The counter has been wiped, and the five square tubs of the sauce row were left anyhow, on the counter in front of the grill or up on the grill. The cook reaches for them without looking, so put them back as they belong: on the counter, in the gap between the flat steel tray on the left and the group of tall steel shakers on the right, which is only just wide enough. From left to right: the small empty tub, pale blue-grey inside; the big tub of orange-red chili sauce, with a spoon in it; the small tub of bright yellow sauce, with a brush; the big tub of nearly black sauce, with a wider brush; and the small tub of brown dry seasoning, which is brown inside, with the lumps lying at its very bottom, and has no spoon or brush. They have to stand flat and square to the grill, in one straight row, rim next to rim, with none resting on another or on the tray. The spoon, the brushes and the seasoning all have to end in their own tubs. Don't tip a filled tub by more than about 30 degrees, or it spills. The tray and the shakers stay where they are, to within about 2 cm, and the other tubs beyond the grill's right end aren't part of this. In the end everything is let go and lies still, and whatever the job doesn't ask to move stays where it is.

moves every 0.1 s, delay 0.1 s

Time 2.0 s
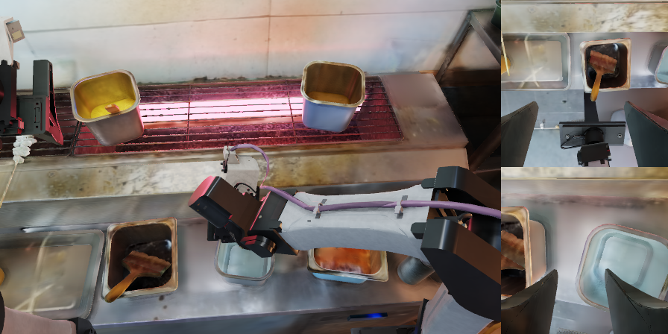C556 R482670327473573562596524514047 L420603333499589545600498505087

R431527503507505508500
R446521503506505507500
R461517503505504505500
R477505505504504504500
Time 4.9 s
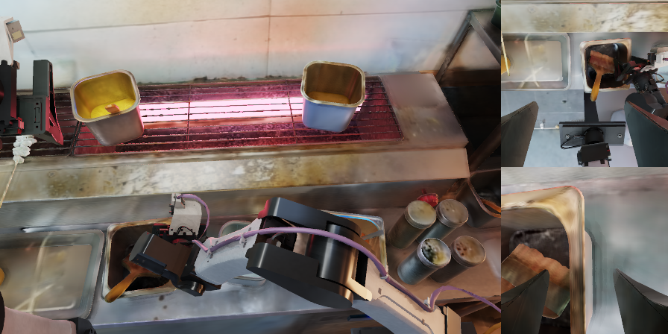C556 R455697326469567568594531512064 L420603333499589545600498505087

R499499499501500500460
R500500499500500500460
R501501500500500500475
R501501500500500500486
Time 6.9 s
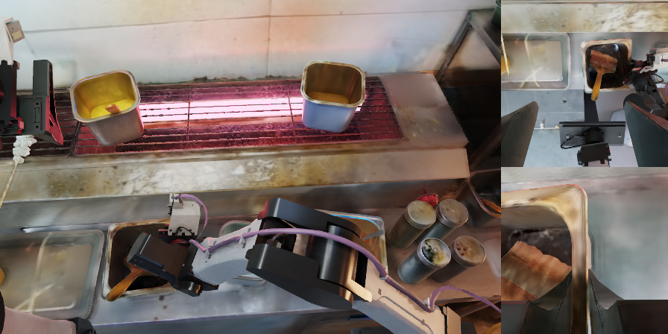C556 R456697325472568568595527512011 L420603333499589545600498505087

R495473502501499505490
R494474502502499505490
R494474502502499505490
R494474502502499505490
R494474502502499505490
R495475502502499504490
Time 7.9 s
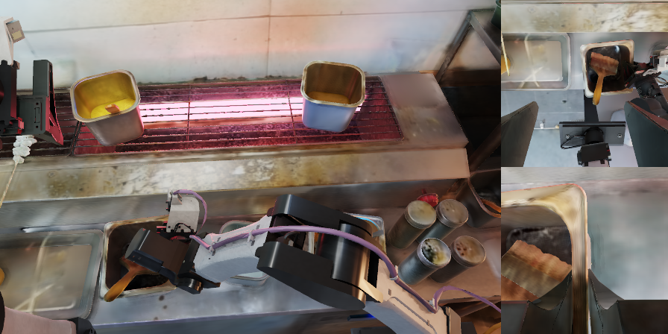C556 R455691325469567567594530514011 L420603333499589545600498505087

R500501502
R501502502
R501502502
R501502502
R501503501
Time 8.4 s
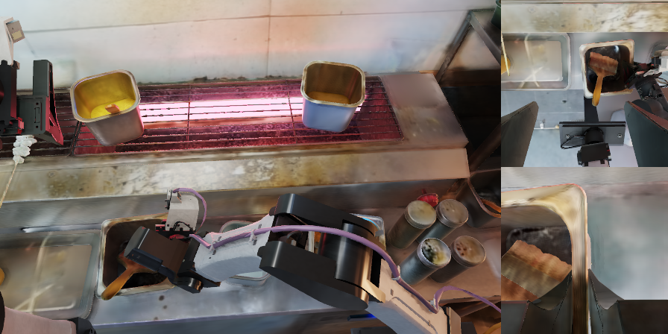C556 R455690325469567568594531513011 L420603333499589545600498505087

R501503501
R501503501
R501503500
R501503500
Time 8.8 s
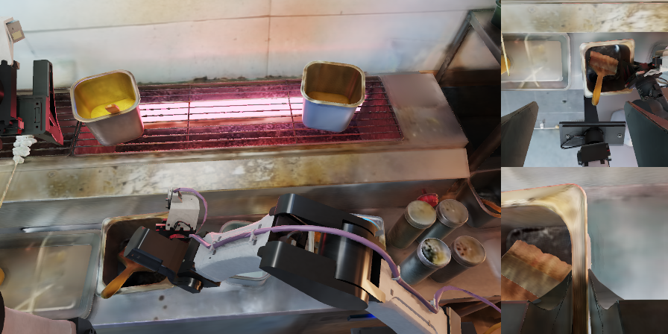C556 R455690326469566568594531513011 L420603333499589545600498505087

R501503500
R502495499
R503488499499499498490
R509475499499500497490
R512461500
R513441501500501502490
R516431502500501502490
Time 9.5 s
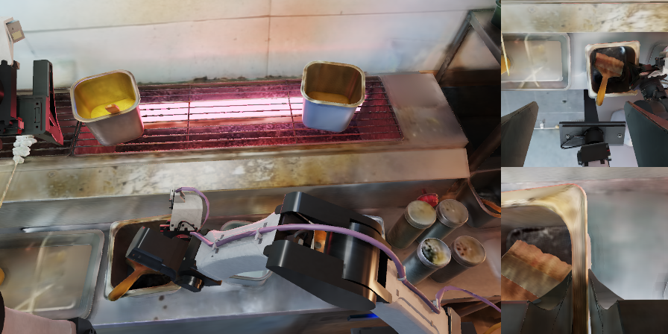C556 R460685324474570567596524512011 L420603333499589545600498505087

R526427503500502502490
R535428503500504503490
R543429502500505502490
R544429501500505502490
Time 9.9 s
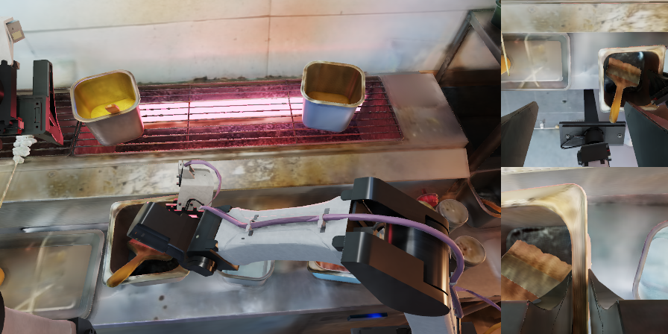C556 R469665324476570567597524509011 L420603333499589545600498505087

R544429503501506503490
R544430505501506503490
R545435519501507502490
R542438532502507503490
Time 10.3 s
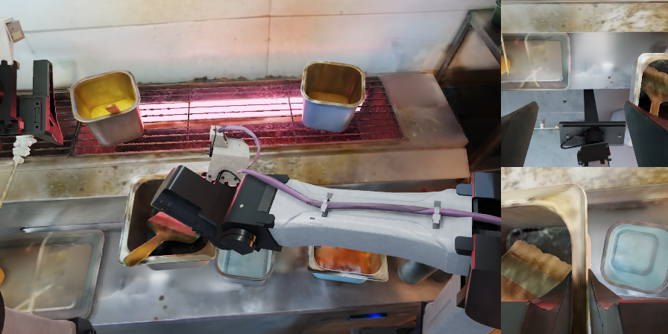C556 R485644325480571568597524503011 L420603333499589545600498505087

R532446553503506504490
R526455563502503504490
R519470569501501502490
R514484571500499500490
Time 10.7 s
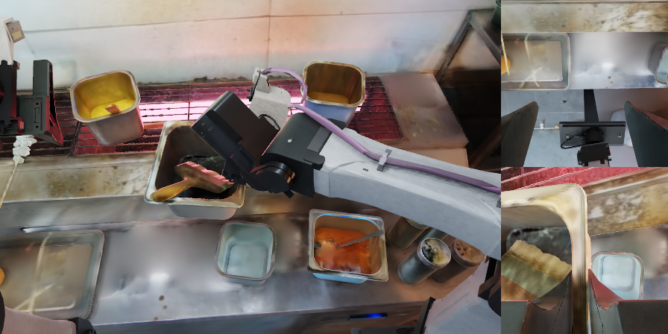C556 R500627346488567573595528490011 L420603333499589545600498505087

R506498568498497498490
R503507564496495498490
R500507556496494498490
R499501552498493500490
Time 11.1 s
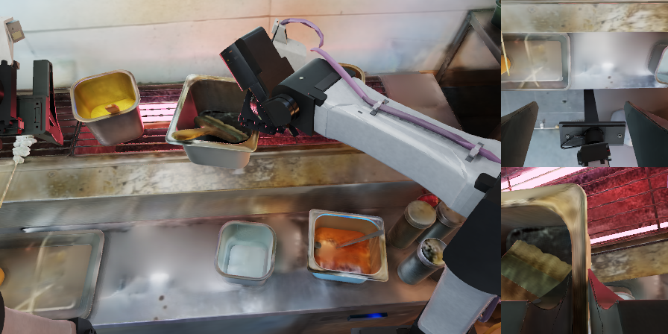C556 R505627369493568573595526485011 L420603333499589545600498505087

R497498545499493501490
R497499541499493502490
R496503536498493501490
R496507532497493501490
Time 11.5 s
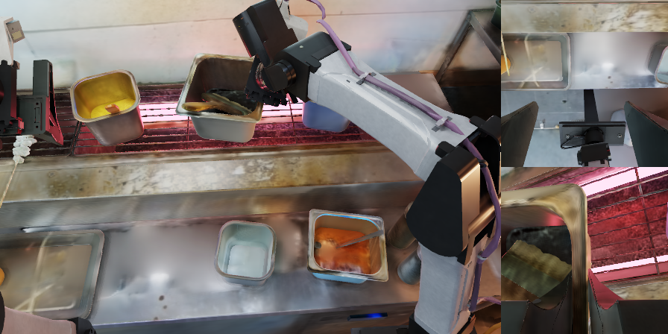C556 R507626382493567574595526485011 L420603333499589545600498505087

R496511527497493501490
R495513524498493501490
R494514517498493502490
R491514513499494502490
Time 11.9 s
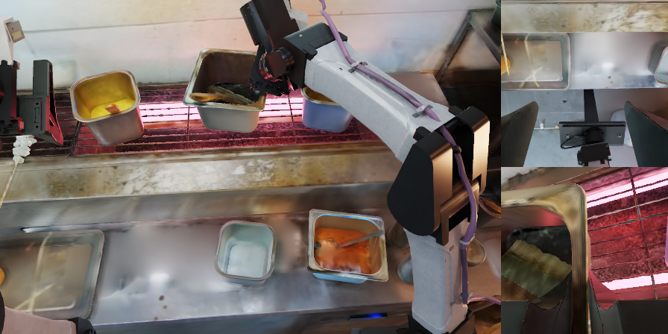C556 R508630391493568573596525486011 L420603333499589545600498505087

R490516507499494502490
R491521504498494502490
R493530500496494501490
R495536496494494500490
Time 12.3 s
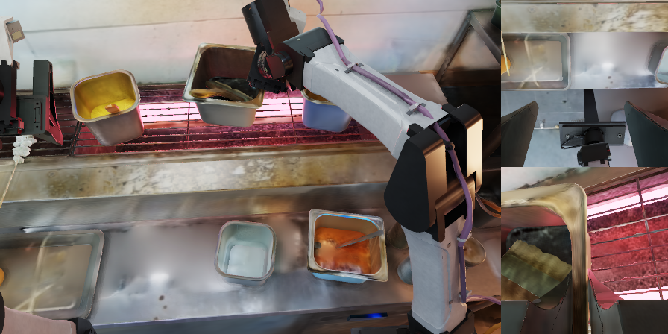C556 R507632394491565575595527488011 L420603333499589545600498505087

R496527496494495500490
R496517497495495500490
R495510499497495501490
R495510499497495501490
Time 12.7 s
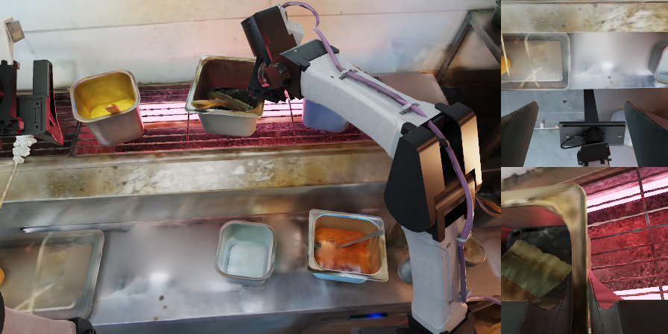C556 R507637394491567574596526488011 L420603333499589545600498505087

R495510499497495501490
R495510498496495501490
R496510499496496501490
R497509499497497500490
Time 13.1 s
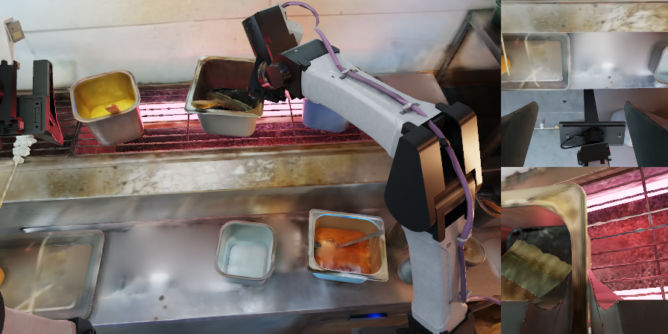C556 R506637393489567573596527490011 L420603333499589545600498505087

R498508500
R499504500
R500502500
hold
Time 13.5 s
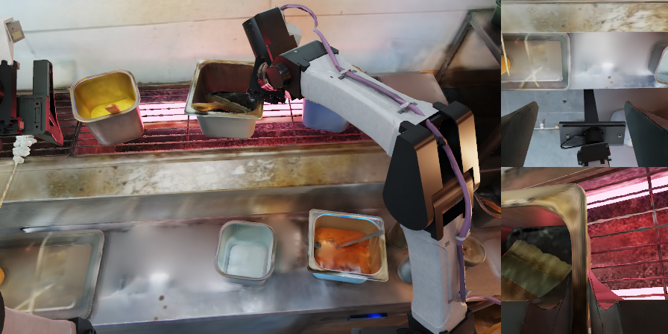C556 R506638393488568572596527491011 L420603333499589545600498505087

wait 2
R500501500500500500536 L507507497500502501460
R500502500500500500536 L514513495499504501460
R500502500500500499526 L528526489498511503477
R501502500 L538534484498516505500
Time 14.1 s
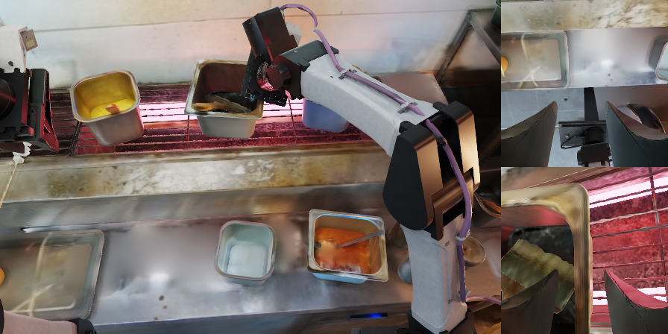C556 R506638393487568572596528491046 L424608332501590543600499499047

R502496500 L547543478497524507500
R504492499 L549547477497528509500
R505485499 L549549477497534510500
R506481499 L547550478497538511500
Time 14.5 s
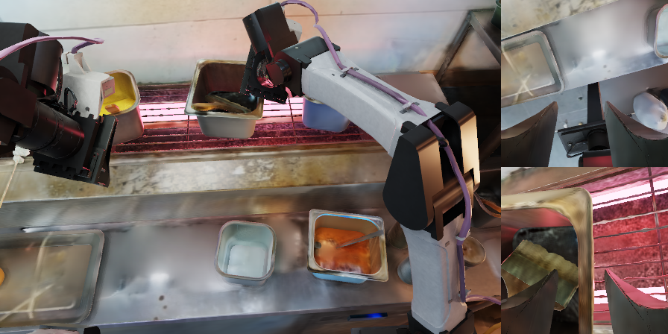C556 R506635393487568572596528491046 L443625325509592537594504467047

R507474500 L546549479498540510500
R508471500 L545548480499542510500
R509471498 L545547480500543508500
R510473497499499498500 L545547480501545507500
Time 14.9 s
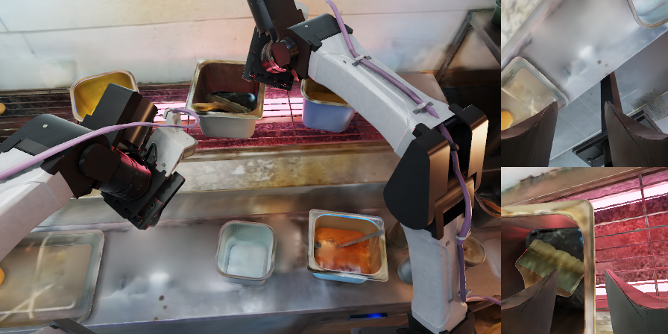C556 R508623393487567573595529490046 L461642318517594529569510428047

R522481486497498496500 L547549480501545506500
R533485478496497495500 L548553479501545506500
R549487464494496493500 L550555477501543504500
R559478454495495493500 L550556475501542503500
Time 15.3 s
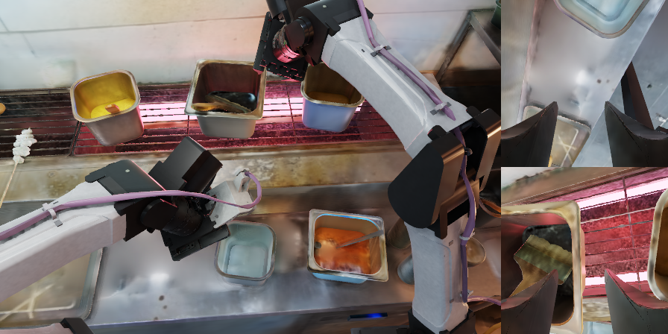C556 R517620388490572568597524489046 L478659313525594523528515405047

R563472449496494493500 L547554476501536502500
R563474447496493492500 L543552477501532502500
R562482447494491490500 L530543483500523502500
R561489447492490489500 L518534487499516502500
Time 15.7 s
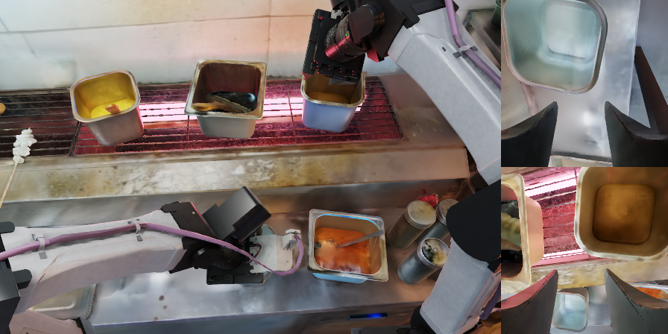C556 R536610375492575566598518490046 L493674308531594516497518402047

R561491448491490489500 L508520493499509501500
R560490448491490490500 L503510495499506500500
R560489448492489491500 L502505496499504500500
R559488448493489491500 L501504496499503500500
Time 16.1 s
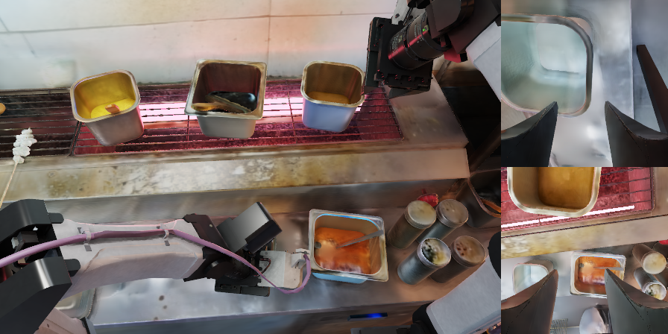C556 R562604358499582557600506493046 L496680306531594514488518402047

R554489450494489492500 L501503496
R550490454495489493500 L501503496
R538492464497489495500 L501503497
R527493473498490497500 L501503498
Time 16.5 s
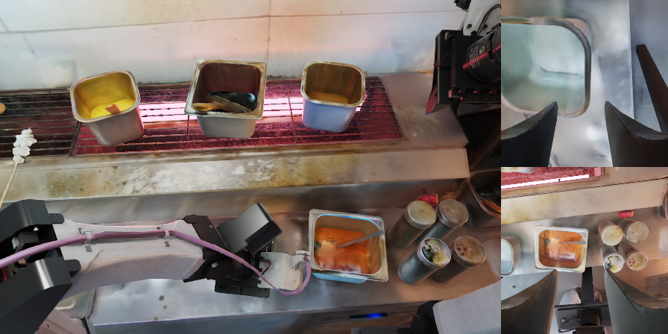C556 R582601344503586551600499496046 L496681306531594513487518402047

R511494484500490498500 L500502499
R501496491501492499500
R496497493501494500500
R497497493501496500500
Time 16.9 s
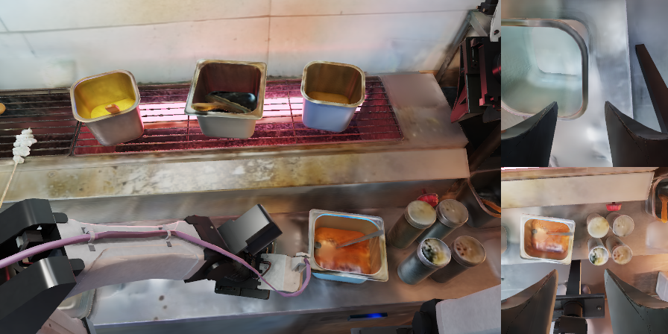C556 R585600341501586550600498502046 L496681305531594512486517402047

R497497493501497500500
R497497493
R498498494
R499501496
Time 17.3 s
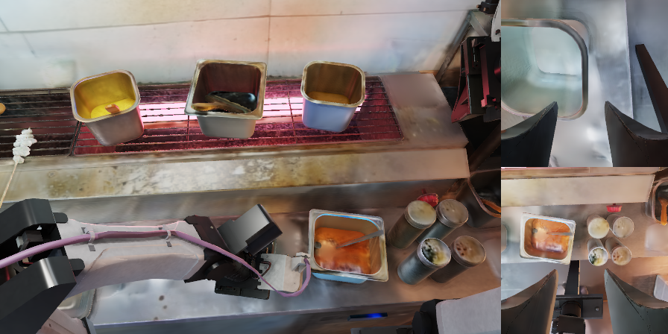C556 R584599340500585552600498504046 L496681305531594512486517402047

R499503499
R500504500
R500504499
R500504500
R500504500
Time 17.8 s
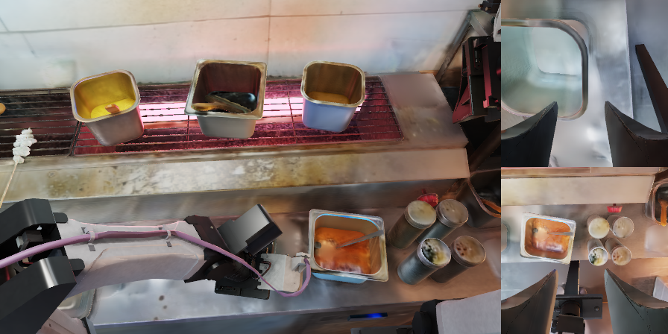C556 R584599340499585552600498505046 L496681305531594512486517403047

R500503500
R500502500
hold
hold
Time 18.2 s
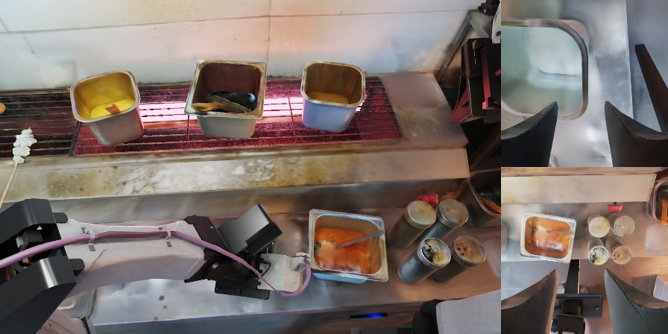C556 R584599340499586552600498505046 L496681305531594512486517403047

hold
L500509501500499500517
L501518501500499500517
L498530501499499501510
L496535502
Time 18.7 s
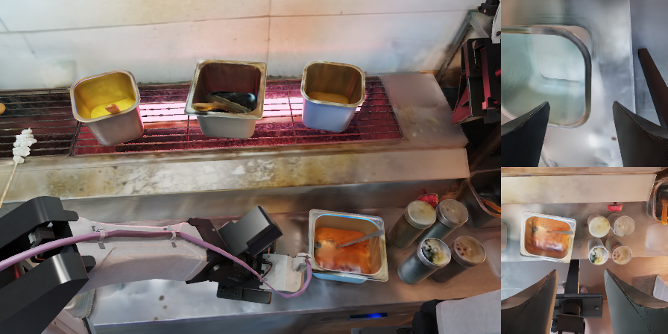C556 R584599340499586552600498505046 L498686306533593513486519403064

L495533502
L495529503
L496522504
L496519504
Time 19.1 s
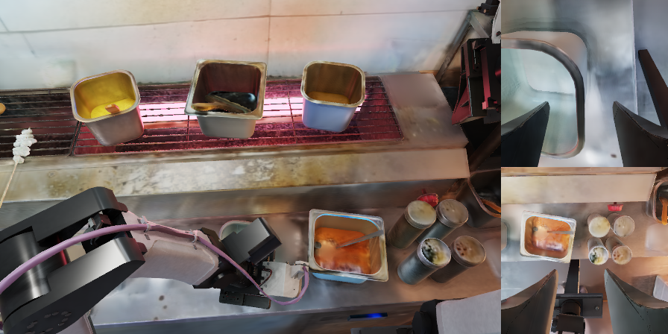C556 R584599340499586551600498505046 L497696307532594513486518403064

L497511502
L496506501
L497502502
L498501502
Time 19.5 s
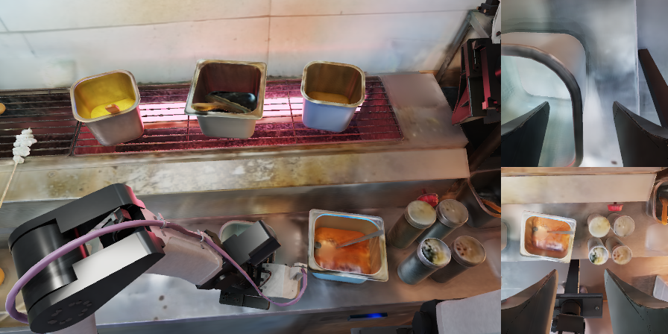C556 R584599340499586551600498505046 L497698307532594512486518403064

L497501502
L497501502
L498501501
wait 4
L499500500500500500460
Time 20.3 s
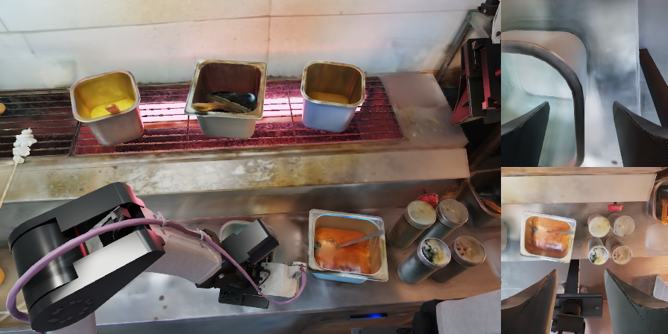C556 R584599340499586551600498505046 L497699307532594512486517402064

L500500500500500500460
L500500500500500500460
L500500501500500500476
L500500501500500500486
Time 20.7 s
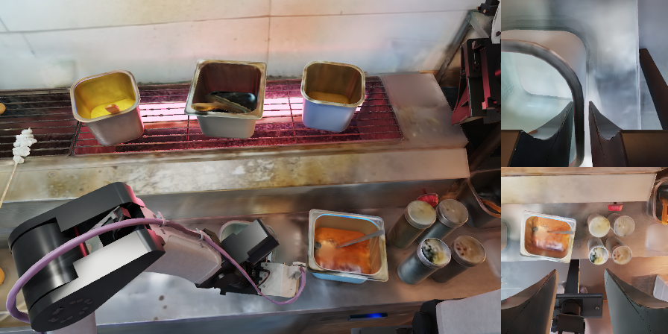C556 R584599340499586551600498505046 L497699307531594512486517402011

L500500501500500500494
L500500500500500500494
L500500500500500500494
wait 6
L500498500
L500497500
L500491501
L501485501
L502478502
L506473504
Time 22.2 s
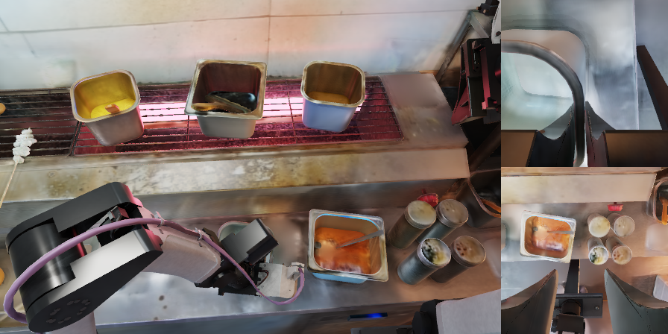C556 R584599340499586551600498505046 L494698305528596509486514402007

L511475507503500496494
L516478510505500494494
L517481511505499494494
L516482510504500494494
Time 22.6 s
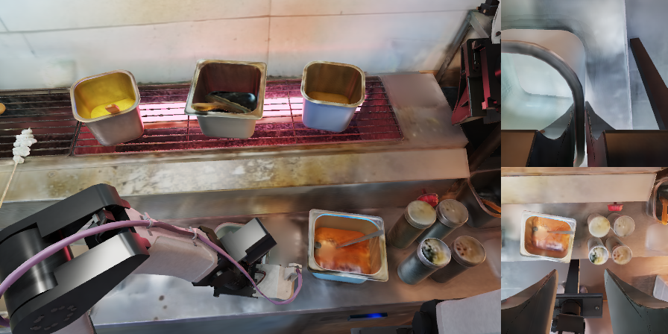C556 R584599340499586551600498505046 L493696305526596508485512402007

L516482510504500494494
L516482510504500494494
L513485508504499495494
L507491505503500497494
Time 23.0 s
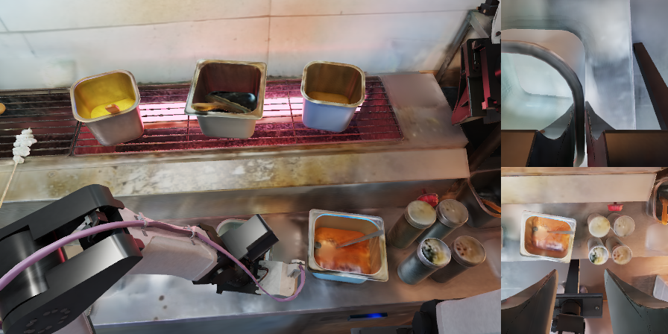C556 R584599340499586551600498505046 L496693307531594511486516402007

L502497501
hold
hold
L496493501
L493487500
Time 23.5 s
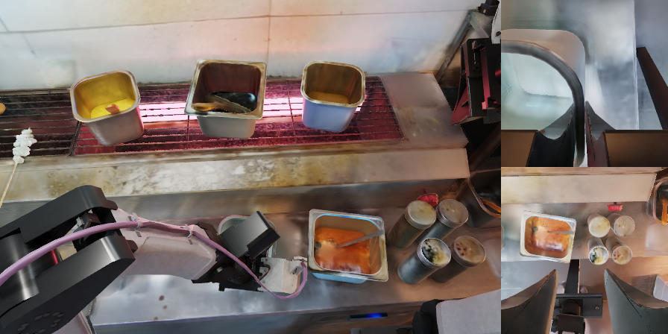C556 R584599340499586551600498505046 L496692307532594512486517402007

L481484499500499501494
L471487500
L454494498499497502494
L442501493498497504494
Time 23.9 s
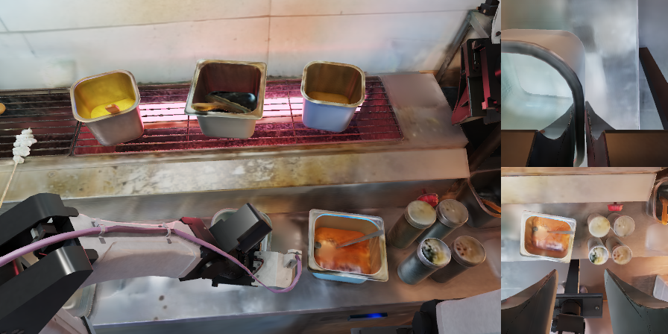C556 R584599340499586551600498505046 L490684309533593515490519402007

L430506490497495504494
L426508489497495503494
L422509489497495502494
L423509488497496501494
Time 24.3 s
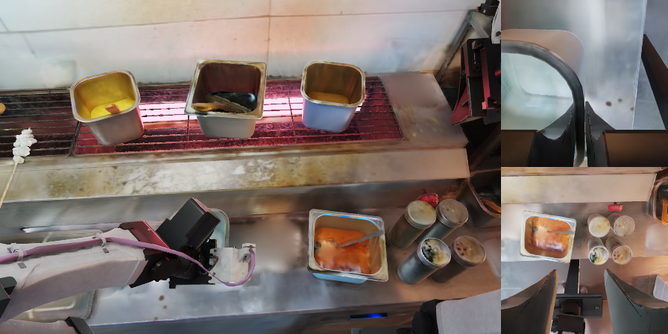C556 R584599340499586551600498505046 L466684307528594518502518402007

L430509488498499501494
L439509488498502500494
L452509488498506499494
L461510488498509499494
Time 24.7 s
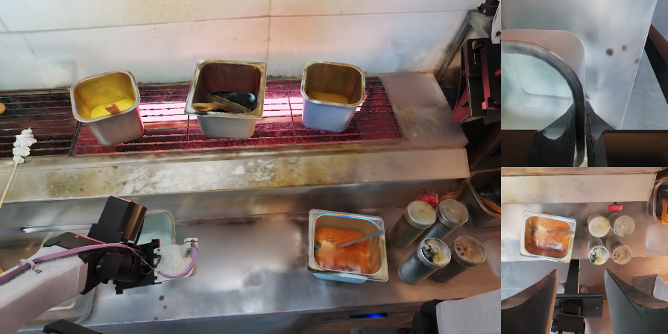C556 R584599340499586551600498505046 L444684306524595521513519403007

L471511488498511498494
L476512489497511497494
L482514488497511497494
L485515488497510497494
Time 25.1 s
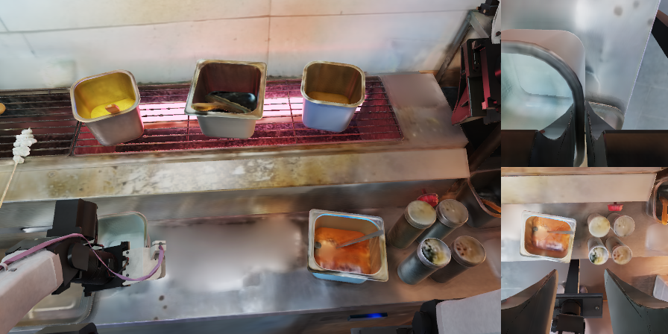C556 R584599340499586551600498505046 L429685305523595521512519402007

L489515490498509496494
L491517490497508496494
L497519491498507495494
L502520492498506495494
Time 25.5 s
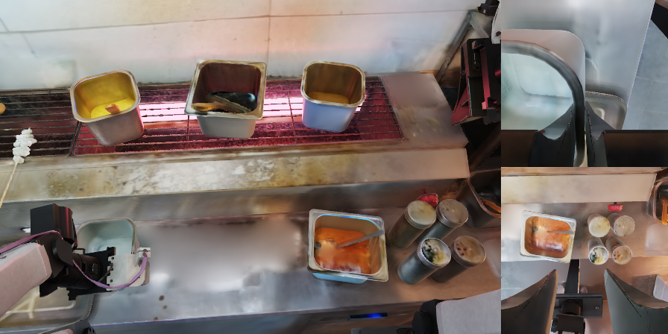C556 R584599340499586551600498505046 L423688305523595520509518402007

L508516491498505495494
L511513487496504494494
L511510488496503494494
L511509489497502494494
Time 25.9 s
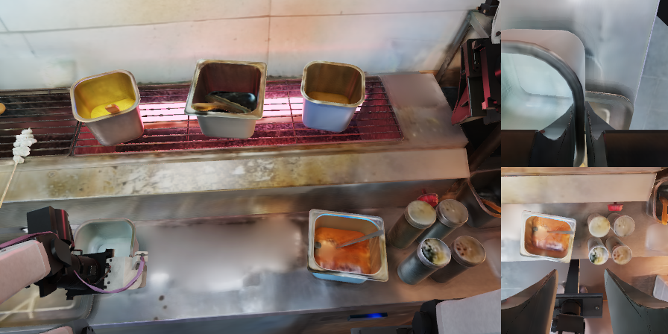C556 R584599340499586551600498505046 L422690305523595520505519402007

L510509489497501495494
L510508489497501495494
L509507490497501495494
L506504494498501497494
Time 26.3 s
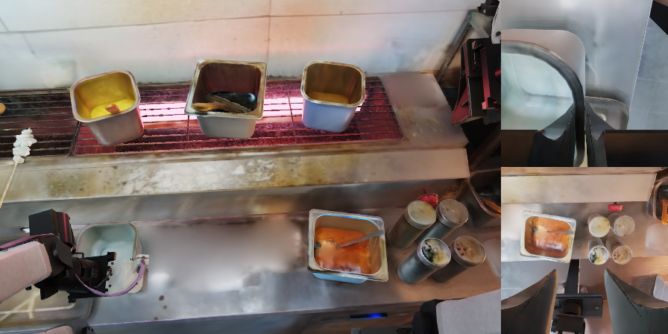C556 R584599340499586551600498505046 L424692303526595518505517402007

L503502497
L501501498
hold
hold
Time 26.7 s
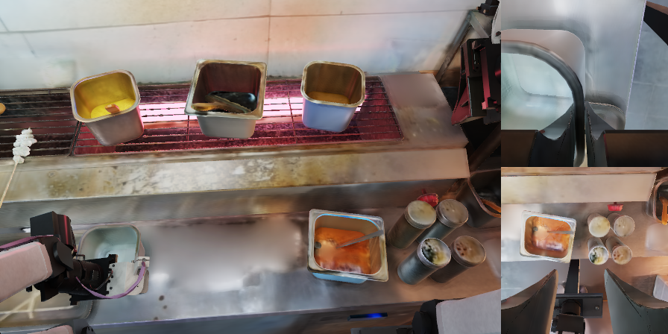C556 R584599340499586551600498505046 L425692303528594517504516401007

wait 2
L499506500499499500494
L499510500498499500494
L499510500
L498508500
